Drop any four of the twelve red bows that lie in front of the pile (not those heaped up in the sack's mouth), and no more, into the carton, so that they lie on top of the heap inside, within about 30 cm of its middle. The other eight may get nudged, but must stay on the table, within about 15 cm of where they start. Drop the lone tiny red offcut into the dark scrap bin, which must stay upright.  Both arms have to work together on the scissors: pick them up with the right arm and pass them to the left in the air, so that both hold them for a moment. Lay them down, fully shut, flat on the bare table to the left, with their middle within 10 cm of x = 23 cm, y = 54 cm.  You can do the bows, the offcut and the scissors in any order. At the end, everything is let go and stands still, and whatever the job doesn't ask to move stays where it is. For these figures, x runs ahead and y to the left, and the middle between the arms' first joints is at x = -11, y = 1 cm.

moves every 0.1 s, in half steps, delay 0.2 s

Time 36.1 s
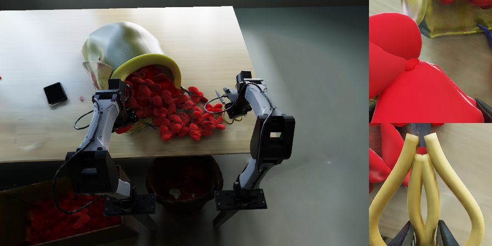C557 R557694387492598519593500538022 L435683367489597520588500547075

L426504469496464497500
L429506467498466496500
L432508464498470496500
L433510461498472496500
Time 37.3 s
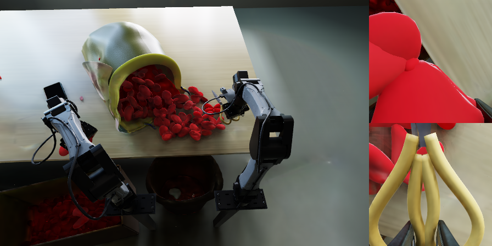C557 R552694387491598519590500543021 L397685346484598510551499586075

R429512447496474500500 L465532435497500495500
R429516447496474500500 L465534435497502495500
R429516447495474498500 L464534437498502496500
R431516447495474498500 L466536437497502495500
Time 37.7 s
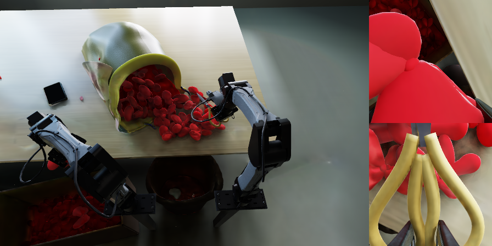C557 R538692382488597519582499557021 L388688334483598508544500590075

R433514447495476498500 L466538437497502495500
R438516448495476498500 L466542437498502492500
R438516448495478498500 L467546438498502490500
R439516449495478498500 L467548440498502490500
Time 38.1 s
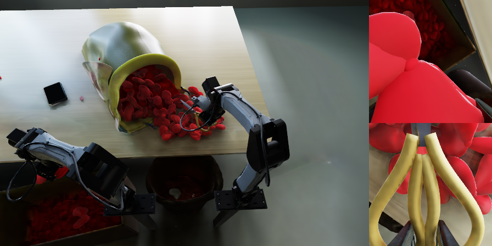C557 R524692376484597517570499571021 L380689322481598508538500592075

R437516450495478498500 L466546441498500490500
R437514455496478497500 L463544440500500491500
R439516460496480497500 L463538445501500493500
R445514468496482497500 L462528456
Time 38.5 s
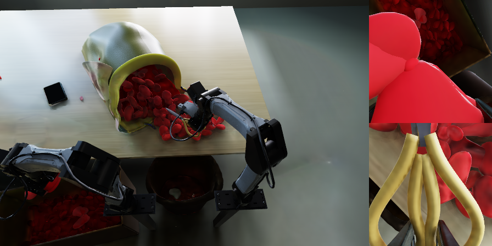C557 R511692369482597514558499582021 L373694310484599505533500594075

R453514480496486497500 L465520468502504499500
R463510487496490497500 L469516477
R481510493 L481514489502504499522
R495510498 L487510500502504499522
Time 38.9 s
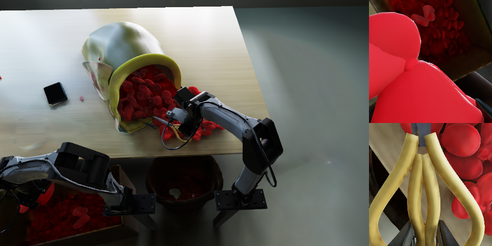C557 R502693363480597511547500588021 L368698301486599504530500595075

R502510499 L492498506502504499512
R503510501 L495492509
R502510499 L500490509
R502510499 L502492510
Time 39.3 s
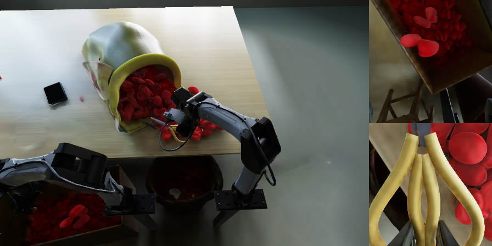C557 R500693363480597511545500589021 L366697300485599504530501595095

R504510498 L501490511
R504506498 L501488511
R504504498 L502488510
R504502498 L502492510
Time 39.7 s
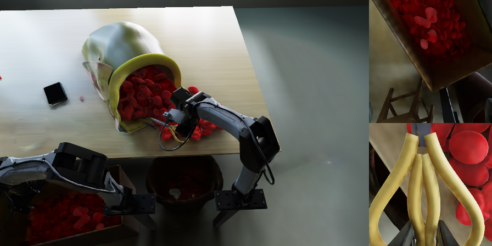C557 R500694363481598510546500589021 L367694300486599504530500595096

L501496511
L500500509
L500500509
L502500508
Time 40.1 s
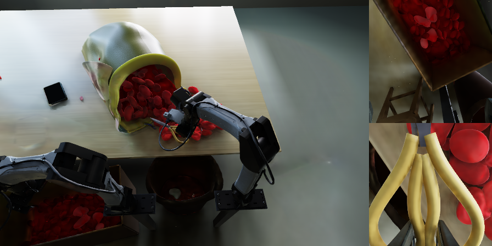C557 R500694363481598509546500589021 L367693300486599504530500595096

L502500508
L502502508
L502502508
L501502506
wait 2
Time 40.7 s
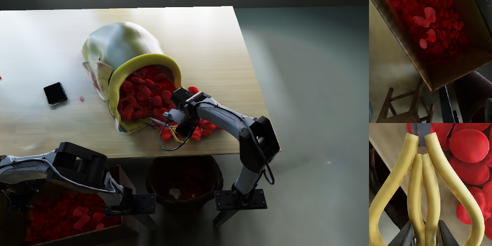C557 R500694363481598509546500589021 L367693301486599505531500595096

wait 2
L517500516500500500495
L532500536500502500495
L550498549500500500494
L562502552500498500494
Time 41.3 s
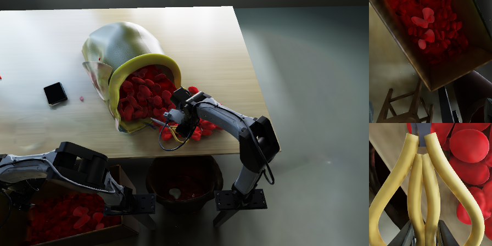C557 R500694363481598509546500589021 L367693303486599506533499594093

L566506551499496498494
L566508551498494496494
L565510549498492496494
L565510544496490497494
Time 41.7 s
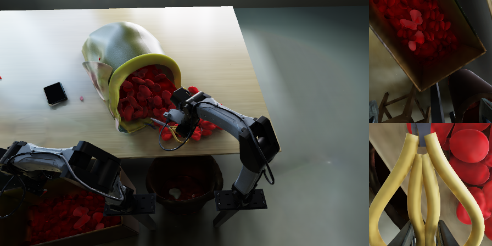C557 R500694363481598509546500589021 L376691315484598509538498593085

L564510543495490498494
L562510542495490498494
L562510542493488499494
L559510541493488499494
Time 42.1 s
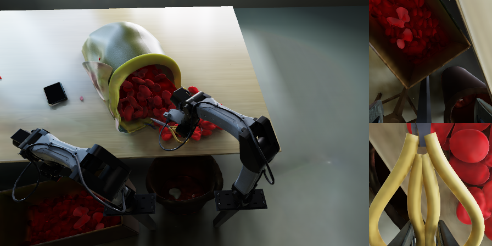C557 R500694363481598509546500589021 L386690326484598511540497592076

L558510539493488499494
L555510538493486499494
L556510535493486499494
L555508536494486501494
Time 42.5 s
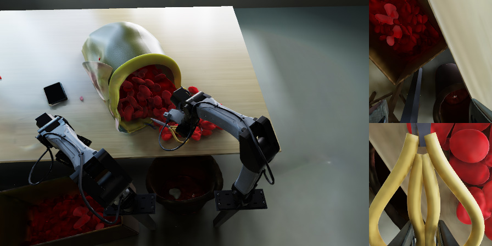C557 R500694363481598509546500589021 L396689337485598511542496591068

L553506537495488503494
L554504539493488503494
L551502538492488502494
L548498541495488503494
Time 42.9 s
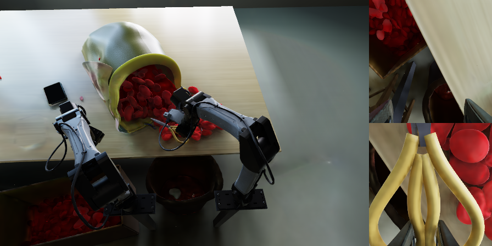C557 R500694363481598509546500589021 L408690346487599510543496590060

L548496541495488503494
L553496541495488503494
L555498541494490501494
L554498539494490501495
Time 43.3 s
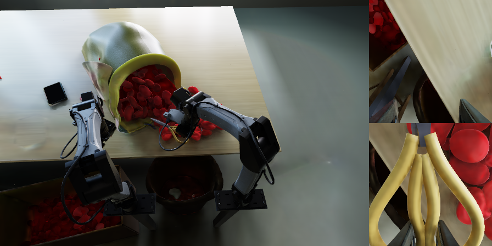C557 R500694363481598509546500589021 L419689354488599509544497590051

L555496536496490500500
L559496536496492500500
L563496535495492498500
L565496534495494498500
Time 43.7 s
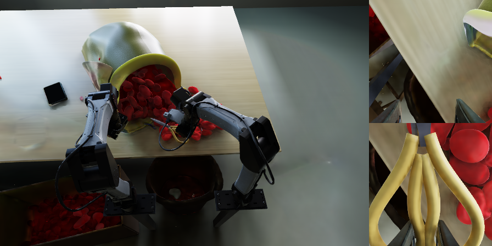C557 R500694363481598509546500589021 L431687361491599507545498589046

L566498533494494496500
L568498532494494496500
L570498531493494494500
L570498531493494494500
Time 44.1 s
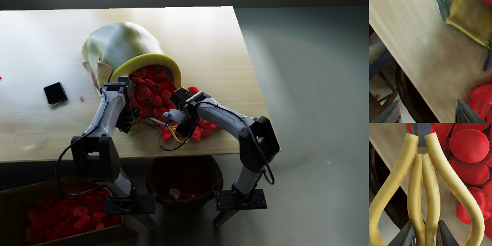C557 R500694363481598509546500589021 L443686367493600506547498588046

L571500533495494494500
L567502530495496494500
L547504520494494496500
L536504516493494499500
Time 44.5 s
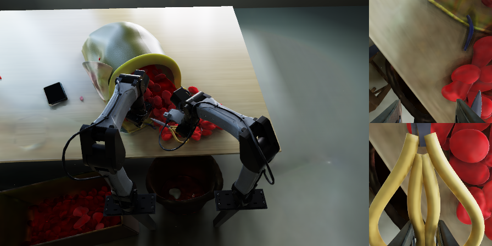C557 R500694363481598509546500589021 L456684373497600504548498588046

L532504516493496499500
L532506516495496498500
L527508514495498498500
L520510510494496501500
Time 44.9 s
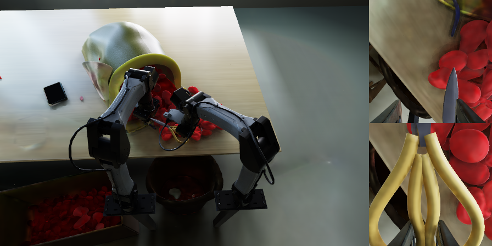C557 R500694363481598509546500589021 L464683376500600503548498588046

L516510510494498501500
L515510508495498503500
L512510507
L512510507
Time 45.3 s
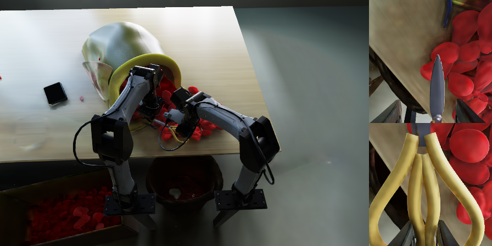C557 R500694363481598509546500589021 L468682377502600502548497588046

L511510508495498503500
L505512506495496503500
L500514504495496503500
L498514501495498503500
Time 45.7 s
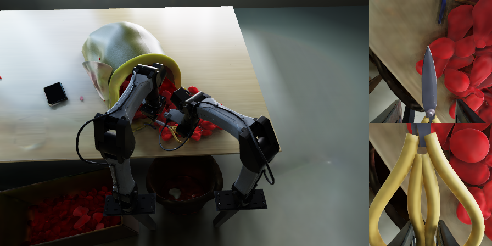C557 R500694363481598509546500589021 L471682378502600502549497587046

L496512502
L496512502
L496512502
L496512502
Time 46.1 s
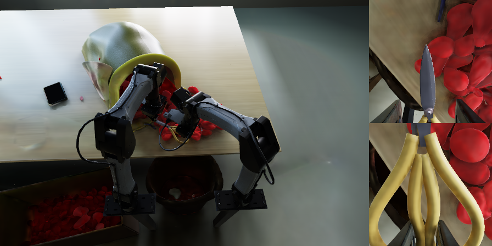C557 R500694363481598509546501589021 L471682378503600501548498588046

L496506502
L496502500
L496500500
hold
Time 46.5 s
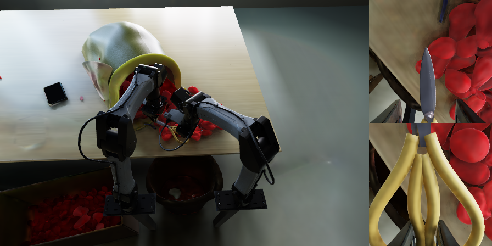C557 R500694363481598509546501589021 L471683378502600499548500588046

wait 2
L502518499
L505534496
L503540492
L505538487
L506530490
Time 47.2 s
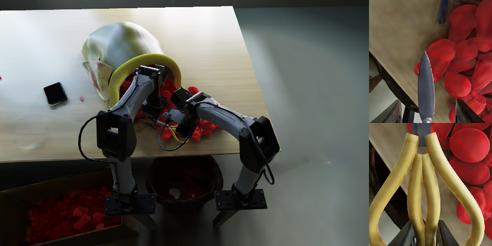C557 R500694363481598509546501589021 L471686379502600499548500588046

L506526490
L505520491
L502518490
L504518489
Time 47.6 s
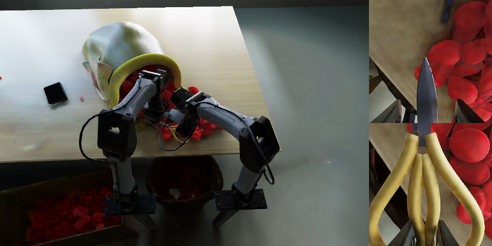C557 R500694363481598509546501589021 L472691378501600498547501588046

L504518489
L505514491
L503508492
L501504493
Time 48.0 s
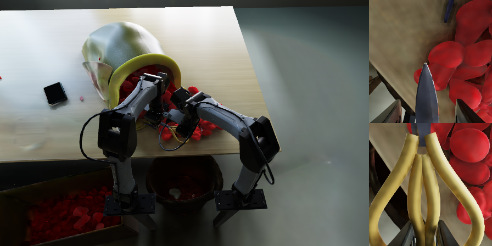C557 R500694363481598509546501589021 L472694378501600498547502588046

L501502493
L501500493
L501500493
L502500495
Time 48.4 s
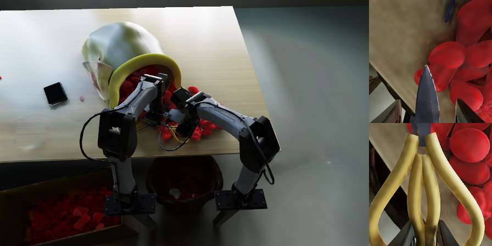C557 R500694363481598509546501589021 L472695377501600497547502588046

L502496495504500498460
L501492497504500498460
L501492497504500498477
L501494497502500499484
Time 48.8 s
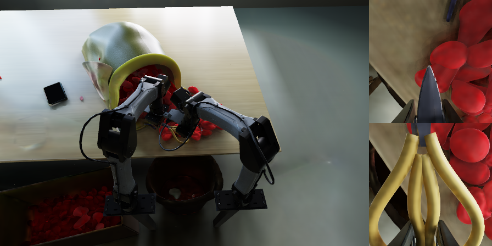C557 R500694363481598509546501589021 L472696377501600498547502588020

L502494499502500499484
L502494499502500499484
L502494499
L502496499
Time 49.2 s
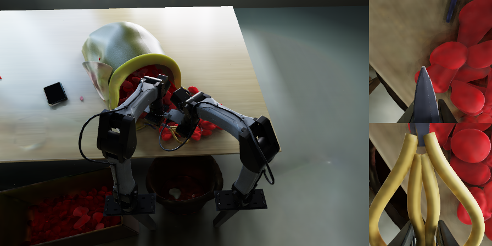C557 R500694363481598509546501589021 L472696377501600498547501588017

L503496501
L503496501
L503496501
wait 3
R500500500500502500517
R500500500500502500517
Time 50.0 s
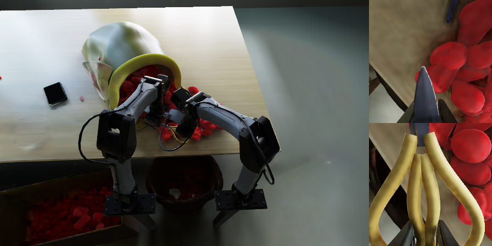C557 R500694362481598509546501589021 L472695377500600499547501588017

R501500502502500499510
R501498502 L500508500
R513472499502502499500 L500510500
R524444495501504502500 L500508500
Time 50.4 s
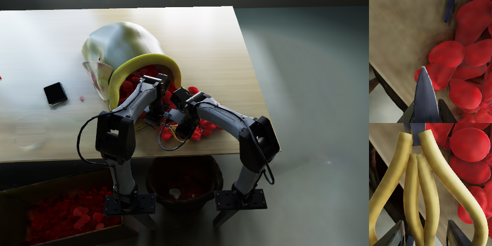C557 R500694363481598509547501588037 L472694377501600501547499588017

R525424497504506503500 L500508500
R524424509511510508500 L498508501
R527442514511512510500 L496508502
R549462510511522508500 L470508497
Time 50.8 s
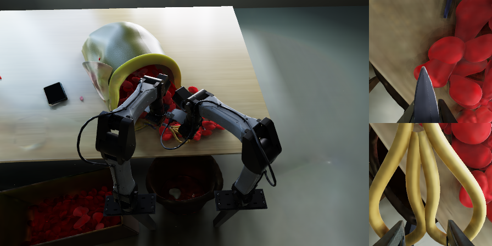C557 R504690360485599506549502587037 L473694376502600500548499588017

R571474504507528506500 L445508491
R580484496504530505500 L427506486
R582490497504530503500 L417496484
R583492494504532503500 L415486485504506500490
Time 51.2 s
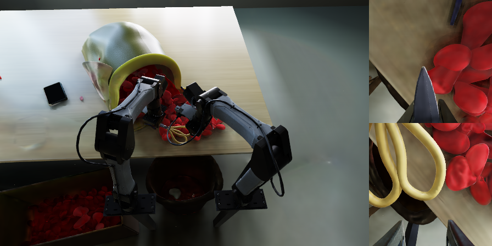C557 R512685361482598512559501581037 L469696375501600497546502589017

R582494495504530503500 L416486482506506499490
R582492495504532503500 L415492480504508500490
R583494494504532503500 L415494478503508501490
R580494491504530503500 L415494480503508501490
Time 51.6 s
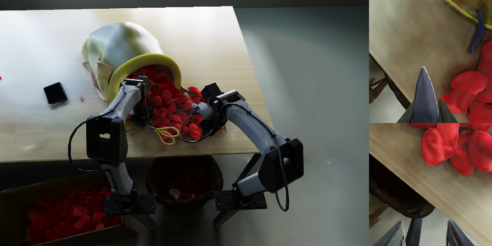C557 R526684361484597517573500568037 L455695373502600497545501590017

R582496490503528501500 L415494480503508501490
R582496490503528501500 L415494480504508500490
R579498489503526501500 L417494479503508501490
R579496489503524501500 L416496482503510501490
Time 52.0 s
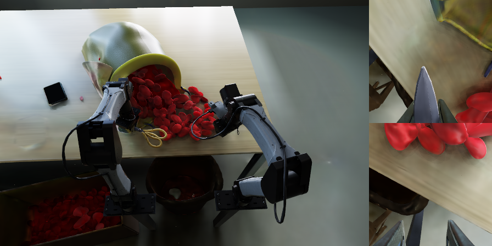C557 R541683361487597522585500552037 L441695371502600497544501590017

R579496489503524501500 L415500485503510501490
R575496491504522503500 L419500487503508501490
R573498490504522503500 L417504493503508501490
R573498490504520503500 L416508500503506501490
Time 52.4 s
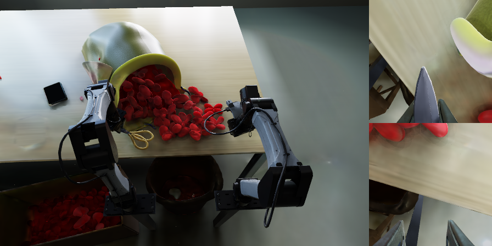C557 R556683360492596525594499534037 L427695368503600498544500590017

R568498490504520503500 L415510507501506502490
R569494492504520505500 L414512514
R572490493506520504500 L414512519503504501490
R569486496506520504500 L414512519
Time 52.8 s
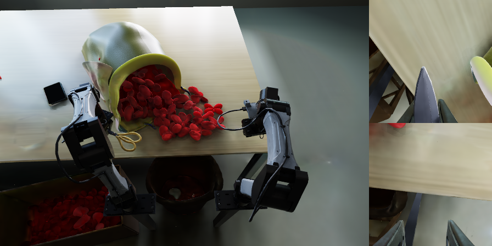C557 R570683359497596527599499515037 L413696367503600498543500590017

R566470500508516503500 L415514522501502502490
R564450505510516502500 L419516525
R566430509513516499500 L419518525501500502490
R544442513513508499500 L441512515
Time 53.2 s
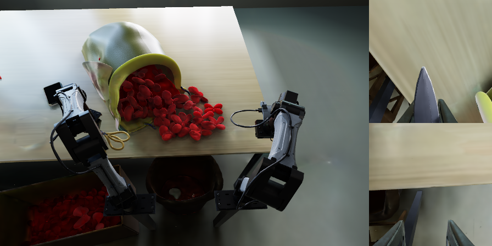C557 R582683356500596527600500498037 L400699370503600499542500591017

R534436511511504499500 L441512515
R528424507509504500500 L436512519501500502490
R536406510514506498500 L424520522
R527424511514502496500 L442518512
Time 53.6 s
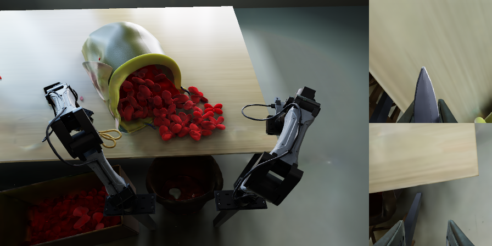C557 R590675355503596528599500489037 L389701374502600500541499591017

R514454511510498498500 L442518512497498499490
R503476512506494499500 L434516515
R502484510506494499500 L422520521500496500490
R502482510506494499500 L419528516497496499490
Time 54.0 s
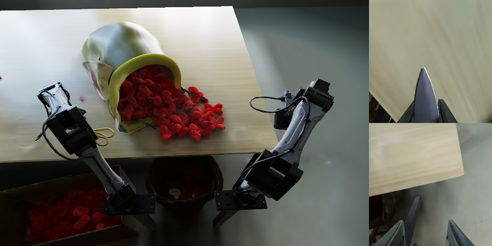C557 R594666355505595531599500484037 L379704378502600501540499592017

R502482508506494499500 L420532518497496499490
R502482510506494499500 L423532519
R499486507506496499500 L433550516500498500490
R500492504 L442564512
